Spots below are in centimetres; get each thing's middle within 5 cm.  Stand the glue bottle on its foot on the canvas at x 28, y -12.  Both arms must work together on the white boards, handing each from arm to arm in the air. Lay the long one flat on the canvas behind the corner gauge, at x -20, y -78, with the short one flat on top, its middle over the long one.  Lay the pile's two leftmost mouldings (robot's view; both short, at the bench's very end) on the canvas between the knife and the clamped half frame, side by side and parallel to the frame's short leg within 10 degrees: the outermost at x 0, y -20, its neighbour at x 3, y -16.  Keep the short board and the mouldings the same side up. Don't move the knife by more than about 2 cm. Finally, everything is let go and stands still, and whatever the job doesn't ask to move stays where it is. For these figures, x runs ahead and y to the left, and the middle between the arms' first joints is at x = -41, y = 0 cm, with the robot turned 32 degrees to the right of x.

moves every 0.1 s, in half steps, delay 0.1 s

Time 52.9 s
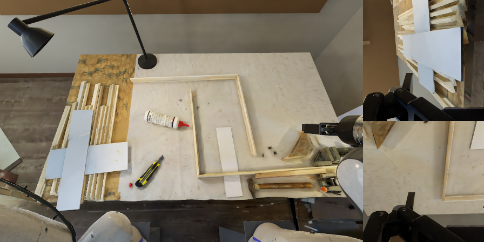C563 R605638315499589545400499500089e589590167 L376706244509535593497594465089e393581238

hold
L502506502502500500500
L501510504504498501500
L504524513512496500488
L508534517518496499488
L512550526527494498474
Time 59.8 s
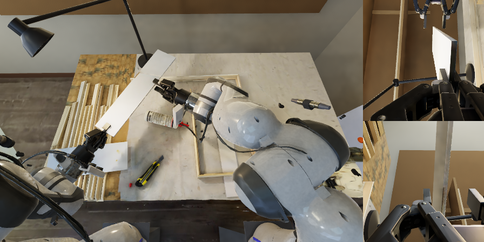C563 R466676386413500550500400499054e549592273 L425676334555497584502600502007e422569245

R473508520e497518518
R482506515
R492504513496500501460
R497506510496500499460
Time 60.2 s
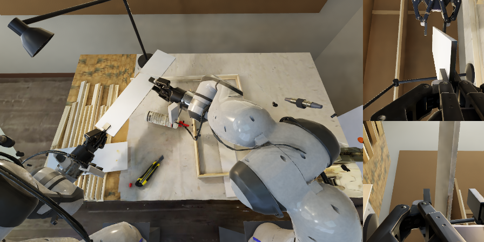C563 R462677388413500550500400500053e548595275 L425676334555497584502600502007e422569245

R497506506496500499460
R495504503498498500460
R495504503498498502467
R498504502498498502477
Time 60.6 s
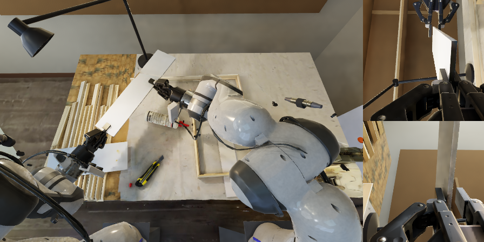C563 R462677389414500550500400500015e548595275 L425676334555497583502600502007e422569246

R498504502498498502486
R498500502498498500493
R500500500498498500493
R500500500498498500493
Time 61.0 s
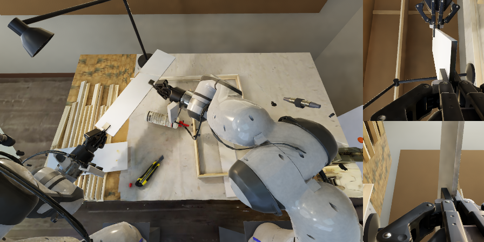C563 R462678389414500550500400500007e548596276 L425676334555496583502600503007e422569246

hold
hold
hold
hold
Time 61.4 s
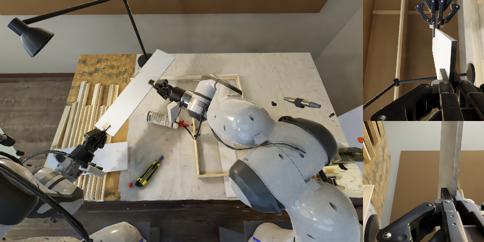C563 R462678389413501550500400501007e548596276 L425676334555496583502600503007e422569246

hold
hold
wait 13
R504498501 L495500493500500500523
R508498501 L490500486500500500523
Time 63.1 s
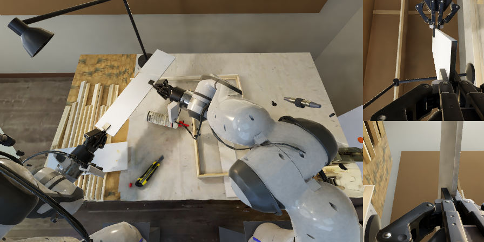C563 R462678389413501549500400501007e548596276 L425676334555496583502600503007e422569246

R530496502 L470500471500500500522
R549490499500502502493 L446502458500498502512
R587486497498502502493 L409502442500500502500
R621480491496504501493 L384504434
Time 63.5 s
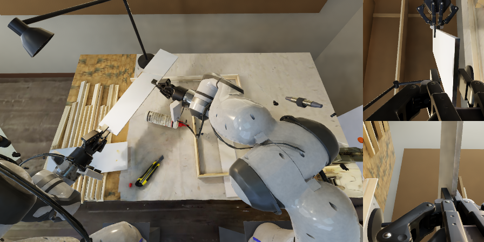C563 R466679391414504551497400501007e549595276 L423676330557497582502600503030e421569245

R660470485492506501493 L364508434500504502500
R683458480492508501493e593420473 L353516438496508499500
R694452472490510501493e602414465 L348526445494514499500
R695450464490512503493 L347534451492516497500
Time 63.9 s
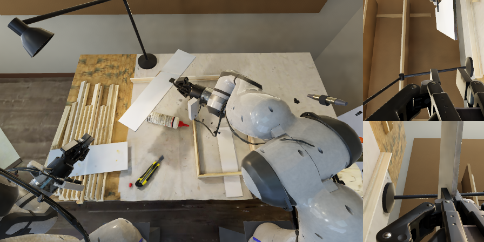C563 R489681395417511554491401505007e556591276 L407674320558496581500600505029e415570244

R692454460488512502493 L347542455492518497500
R685458454488510500493 L347550457490518497500
R679464454488510500493 L345556457490520497500
R676466455488512500493 L344558459490520497500
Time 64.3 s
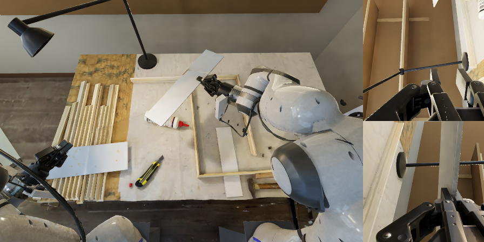C563 R521679395422518560486402512007e568582274 L387676314563498577499600504029e404577250

R676470455486512500493 L344562459492520497500
R676474457486512500493 L346566459492520497500
R674478459486514500493 L348576461492522497500
R672480461488514498493 L352582462490522497500
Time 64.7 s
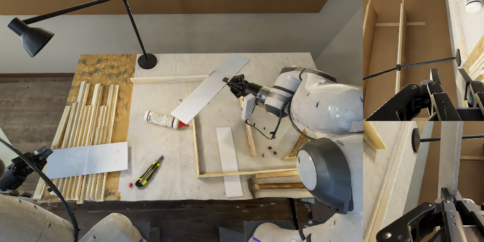C563 R552679394428527564482404520007e578578270 L366680309568500573498600503029e391589255

R670484460488514498493 L359592467492524497500
R667488462486514498493 L365600468492526497500
R665492464486514498493 L379612472492526497500
R663496465486514498493 L391620474494526497500
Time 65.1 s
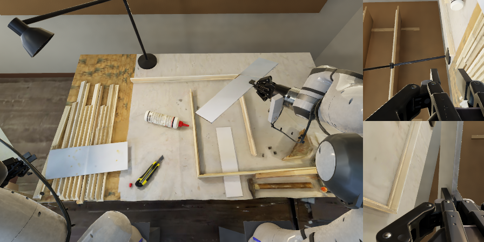C563 R586681390437538568477408530007e586576269 L344691305574503567496600500029e376608257

R662502469486516496493e550494491 L410624477495524495500
R661506475486516496493e546500501 L426624479497522495500
R663514479487516494493 L446614484497516495500
R660522485485516494493 L462604486499512496500
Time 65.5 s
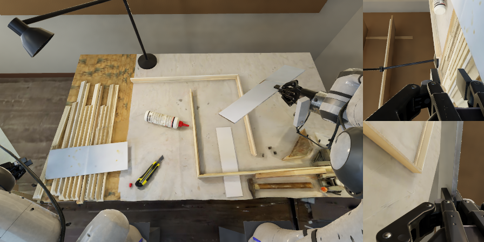C563 R612683386446546570475411539007e592576269 L334704303579505561495600498029e367625255

R657540489483518491493 L475586492499508494500
R657554491481520491493 L484572496499506494500
R645568493479520489493 L494556501501504494500
R636576494479518489493 L501546506
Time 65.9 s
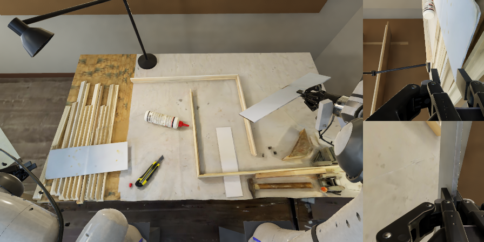C563 R640689382458556572473417549007e597579274 L332715303582505558495600497029e364638253

R616582497481516491493 L507536509
R599584498483514493493 L512530512
R574580503488510496493e528556555 L514526512
R556576506492506499493e529554547 L516526513
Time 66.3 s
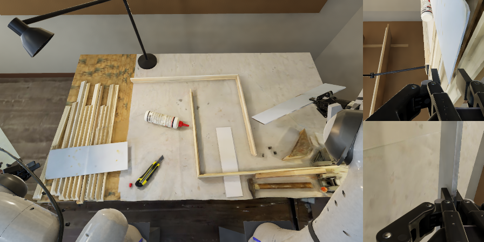C563 R660701379470566569472425560007e599586282 L333718304583504556496600498029e364642253

R533564511 L514526512
R518556513 L513526510
R506544515505502507493 L509524505
R498536516507500505493 L506524503500494498500
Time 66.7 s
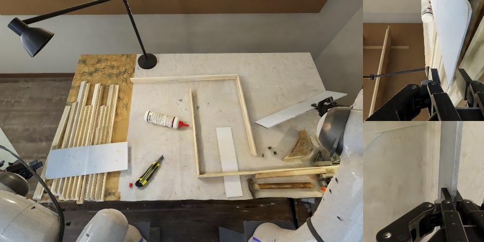C563 R668713378473570566472429565007e603594289 L335719306583504555497600498029e364642254

R491524517509498505493 L502522502500494498500
R489516517509498505493 L502522502500494500500
R486510514509498505493 L502522502500494500500
R484512510507496505493 L500520502
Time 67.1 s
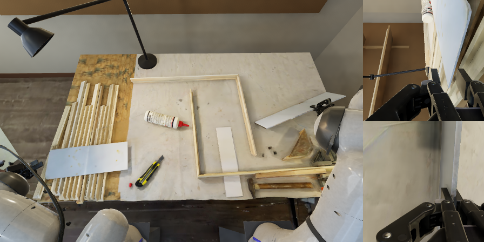C563 R669716379474570566473429565007e604596291 L335719306583503556497600498029e364642254

R483510508507496505493 L500516502
R483510508507496505493 L500510502
R483510506507496505493 L500506502
R483510506507496505493
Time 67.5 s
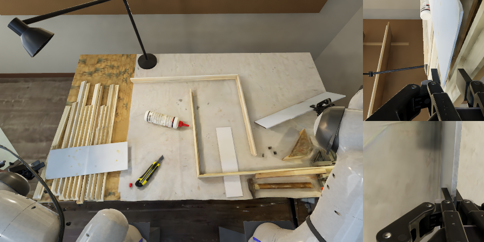C563 R669716379474570567473429565007e604597291 L335721306582503558498600498029e364643254

R483510506507496505493
R485508506505496505493
R488506502
R492504501
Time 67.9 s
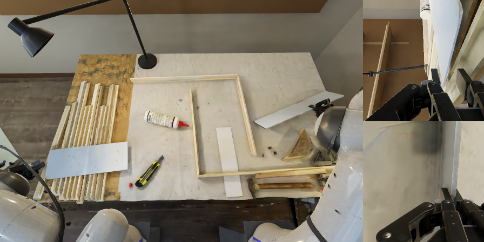C563 R668717380472568568473426562008e605597291 L335721306582503558498600498029e364643254

R494504501
R494504499
R494502499
R496502497
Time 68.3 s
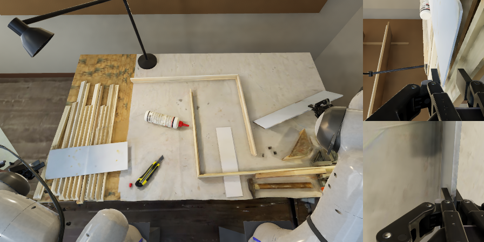C563 R667717380472567569474426562008e605597291 L335721306582503558498600498029e364643254

R498502498
R498502498
R498502498
R498502498
R498502498
R498502498
R498502498
R498502498
R498502498
R498502498
R498502498
R498502498
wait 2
R498502498 L502500500
R499504496 L504500501
R501508492498500500514 L509500505
R502512488498500500507 L513500510
R505518482498500500523 L520500515
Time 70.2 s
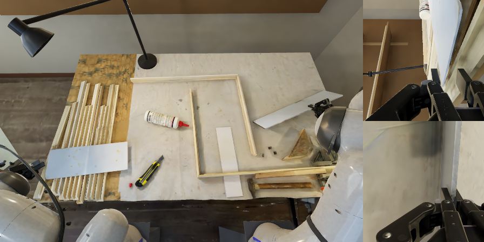C563 R667718380471567568473426562011e605598291 L335721306582504557497600498029e364643255

R509514483502502500515 L526500518
R514506484506502501514 L529498520
R518500485508502499505 L533498521
R523494483510502499500 L535496521
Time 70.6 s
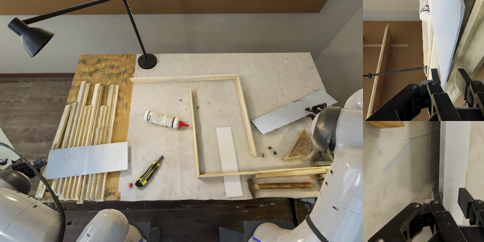C563 R666725376471570565474429565031e605600293 L337721308583503556497600498029e365642256

R525488481512502500500 L537496524
R528480474512502498500 L535494521
R532476464512500498500 L533492521
R533456456511502496500 L530490517
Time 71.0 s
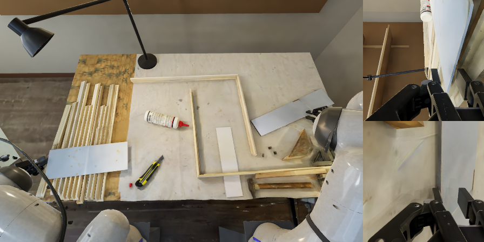C563 R668726373470570565475428565030e607601293 L341721311583503556498600498029e366640259

R531436452509502495500 L528486516
R512398457511500496500 L524484514
R493362467512498498500 L523484511
R456332483516496500500 L519482509
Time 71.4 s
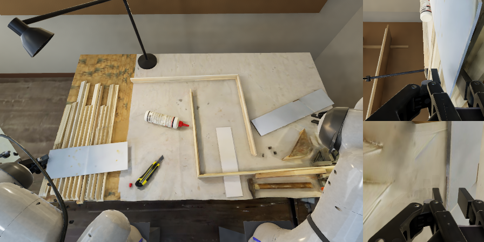C563 R672721366471571564473429565030e607596289 L344721313583503556497600498029e367638261

R424318495518494505500 L515482506
R384322507519492509500e466370360 L512482504
R359332512519490509500e470380350 L510484503
R338352513519490509500 L508482503500498500470
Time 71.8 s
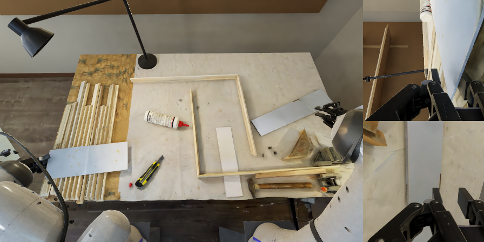C563 R662703368466567565471426561030e603585279 L345721313583503556497600498029e368636262

R324366515519488509500 L508480503500498498470
R316384515519488511500 L508470503501498496473
R314398515519488511500 L508464501501498494483
R314410515517490509505 L508448501501498490493
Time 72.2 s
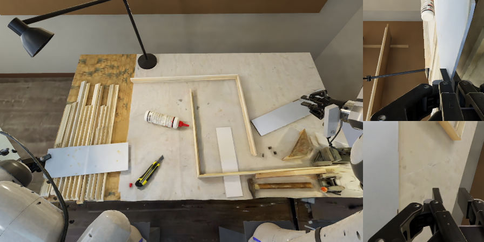C563 R635687373457562566469421554030e598574265 L345719314583504556497600498005e368635262

R316418517517492509505 L508432501500500488500
R317424520517494511512 L515410510498496486500
R319432522517496511508 L522392517496492483500
R323438522517496511514 L538382532495482481496
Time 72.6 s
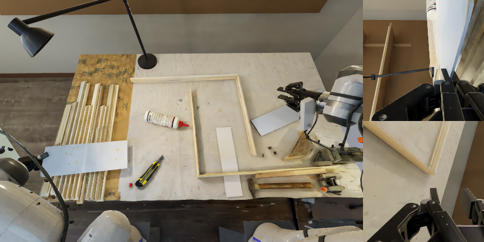C563 R605679378449557565468418547040e594569256 L345713314582502557499600498004e370629262

R325444523515496508508 L550376544491474480496
R327450525515494506509 L566386560487464482496
R328454527516494504500 L578398572482458483496
R330456532518496505500 L591412580482454483496
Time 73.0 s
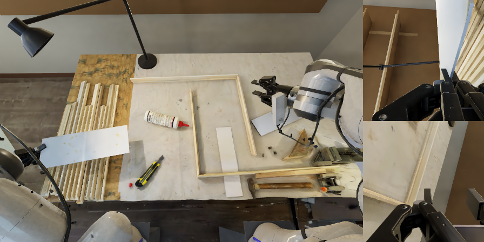C563 R575675382442552563470415542053e589568253 L350699321576500565504600495004e377614264

R332458540518496505500 L601422582482454483496
R333466546516496504500 L605432582484456484496
R333474550516496502500 L603438580484458484496
R332482556514496502500 L601444580486460486496
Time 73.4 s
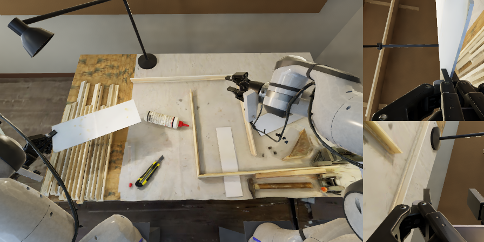C563 R545671384436546562471411536053e583569255 L364691335562502578510599489004e391595266

R330486558514496502500 L597448581486462486496
R329488562514498502500 L595450583488466486496
R329490564514498502500 L593452582490468486496
R327492563514498500500 L591456584490470486496
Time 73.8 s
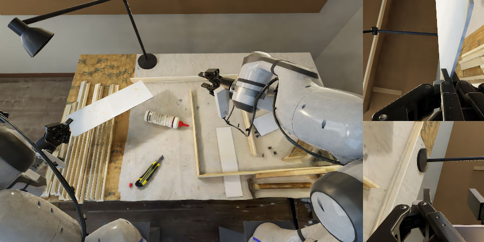C563 R512670389431541559472409531053e572574261 L382687349547507588516597484004e407582263

R325494565514498500500 L589460584492472487496
R339494563514498502500e430564561 L586462586492472489496
R351494563514500502500e435566557 L584464587494474489496
R388492560512502502500 L582464587494474489496
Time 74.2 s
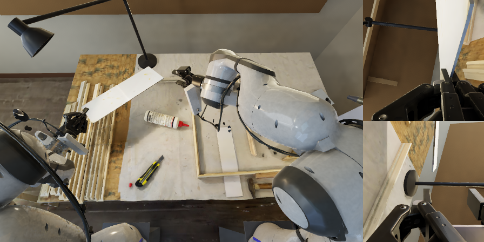C563 R487671392427538557472408526053e562581267 L395686360537510592521596482004e417576261

R417488556512504502500 L580466589496476489496
R455484548510506499500 L567468579495480491496
R478482539508508499500 L556470571497482492496
R495478532508508499500 L532470555501486494496
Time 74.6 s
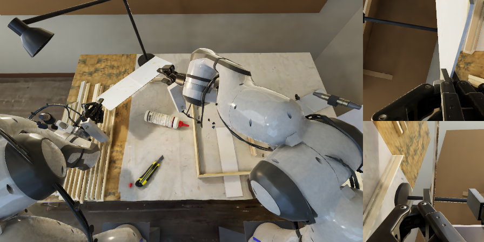C563 R473673396425536556472407524053e556587273 L410685371528514595526594479004e425573260

R504476527506508501500 L516470545503488496496
R509476522506508501500 L499472534505490497496
R509478520506508501500 L488472529504492499496
R509478520506508501500 L486472526504494499496
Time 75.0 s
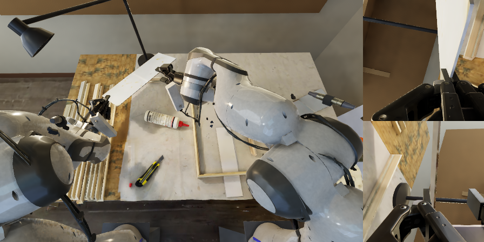C563 R472673397426536556472407523053e555589274 L415685375524515596528594478004e428573260

R510478518506506499500 L486472524506496499496
R510480516504504499500 L486470526506496499496
R506486511 L486470526506496499496
R505492507 L489474523504496499496
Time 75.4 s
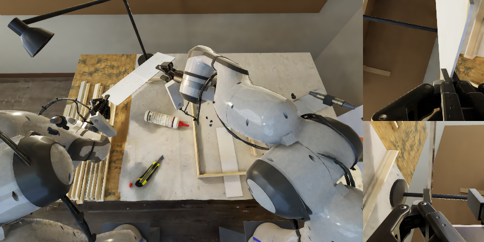C563 R473671399427535558473406522053e555589274 L414684376524514596528594479004e428573260

R504496503 L494484515
R502500498 L497494506
hold
L498502498
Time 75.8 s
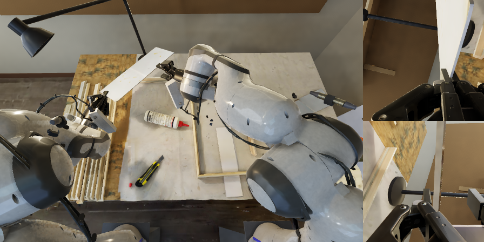C563 R473670400427535559473406522053e555589274 L413681378522513597528594481004e429573259

L496502497
hold
hold
hold
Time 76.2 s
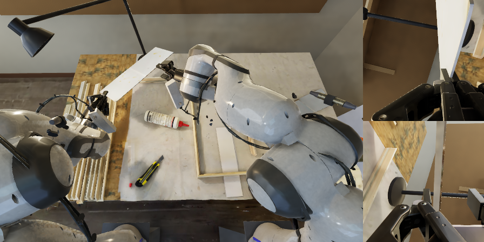C563 R473670400427535559473406522053e555589274 L413681378522513597529594481004e429573259

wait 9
R496502501
R491504507
R479510517
R468516528
R453522544
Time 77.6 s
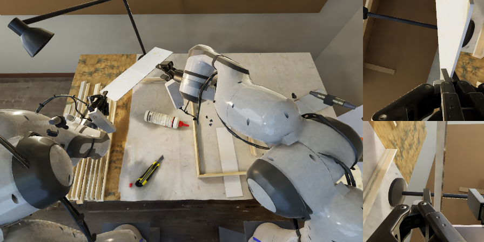C563 R472670400427535559473406522053e554589274 L413681378522513597529594481004e428573259

R441530556
R439532560
R439534560
R446530553
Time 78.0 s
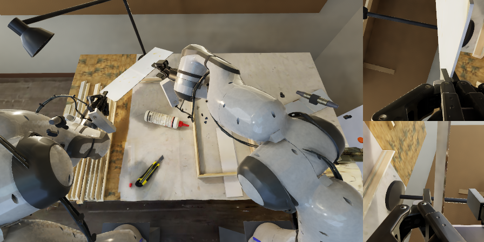C563 R467673404427535559472406521053e551595277 L413681378522513597529594481004e428573259

R453524548
R462516537
R469510530
R476508523500502500460
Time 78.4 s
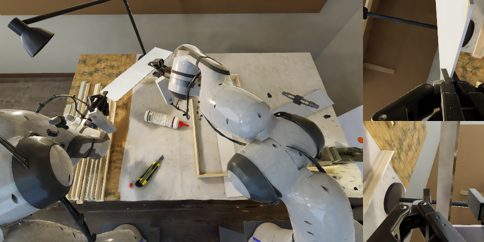C563 R462676408427535559472406521053e548601281 L413681378522513597529594481004e428573259

R481506517500502500460
R482506513498502500460
R484506512498502502460
R484506510498502502467
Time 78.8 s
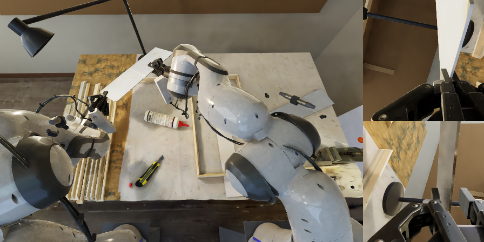C563 R462676410427535559473406521028e548603282 L413681378522513597529594481004e428573259

R485506508498500500477
R491506507498500500486
R493500505500500500495
R497498504 L506500501
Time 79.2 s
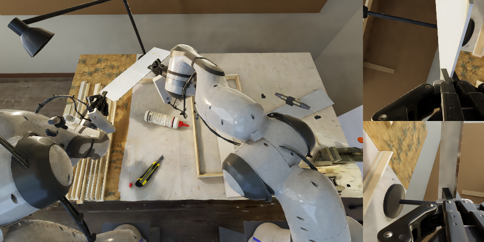C563 R459677410427535559473406522004e546605282 L412681378522513597529594481004e428573259

R502496502 L508500501
R502496500 L508500501
R502496500 L508500501
L508500501
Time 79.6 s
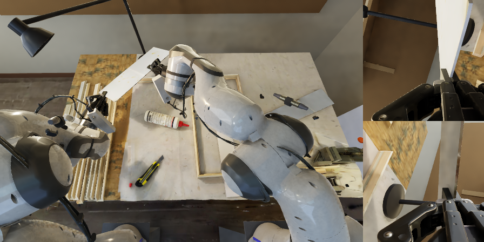C563 R459677411428535559473406522004e546605282 L412681378522513597529594481004e428573259

L508500501
L506500501
L506500501
L504500501
hold
R498498498
R499498496
R499498496
R499498496
R499498496
R499498496
R499498496
R497498495
R497498495
R497498495
R497498495
R497498495
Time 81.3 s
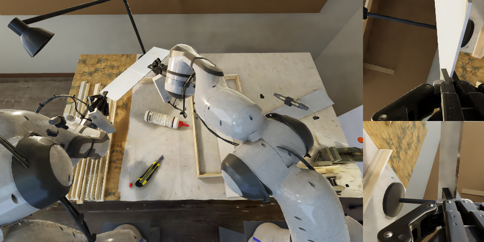C563 R460677411428535560473406522004e546605282 L413681378522513597529594481004e428573259

R497498495
R497498495
R497498495
R497500495
R501500496 L499500490500500500540
R505500495 L499498482500502500540
R529498492 L512500471499508504540
R563498495 L516502462497512506540
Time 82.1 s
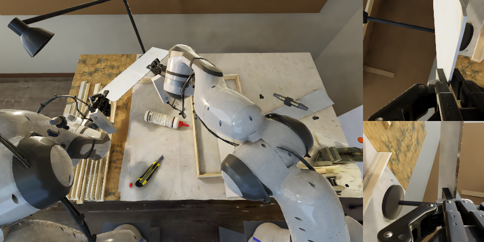C563 R458676410427535559473406522004e546604282 L415681377525512596529594480020e429572259

R614496493498504498496 L539504457496524512540
R653494488 L563508455496534516540
R693490480497506495496 L597516458495550523540
R717488469497508495496 L623524461494560527537
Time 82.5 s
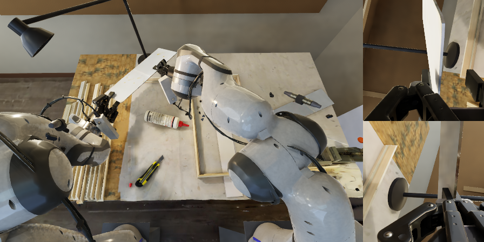C563 R472677410429536560473407524004e552597280 L429683371543517589517595474061e430572257

R726486459495508495496 L636532457493570533528
R726486448493508495496 L638538458493574535518
R723488444493508495496 L626546452494576540509
R719490441493506495496 L615552448496576544500
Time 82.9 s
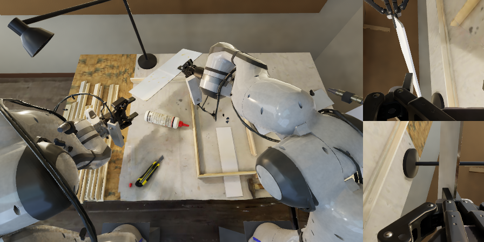C563 R500675407434539564472408528004e562587276 L452687363570526567493595470088e432571257

R715494443493506495496 L595562443497578548500
R714494445492506497496 L581568441497578548500
R712496446490508497496 L561570442501578549500
R712496446490510499496 L547572444503578549500
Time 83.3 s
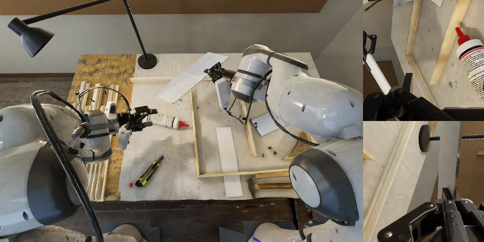C563 R530675402438544566470410531004e573578269 L472693349585543530461590481089e436571259

R710496448488510498496 L527572451505578551500
R708498450488510498496 L515572456507578552500
R705500451488510498496 L499566467509576550500
R705502453490512499496 L489562476511576550500
